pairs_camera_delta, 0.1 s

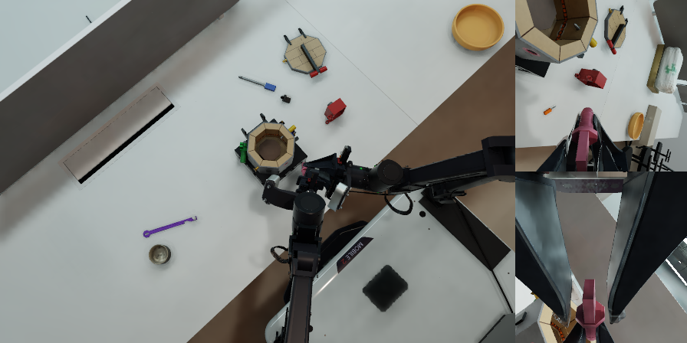R 124 -11 1000, -98 -19 -4, 17 -71 -68, 10. L 121 9 978, 10 -67 74, 18 -72 -67, 24. Camera 1200, -2 -22 -98

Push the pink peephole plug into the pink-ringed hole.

R: position x=+0 y=-2 z=-7 rotation rx=+0.0 ry=-1.4 rz=+0.4 grip=-10 | L: position x=-1 y=+0 z=+0 rotation rx=+0.1 ry=+0.0 rz=+0.1 grip=-1
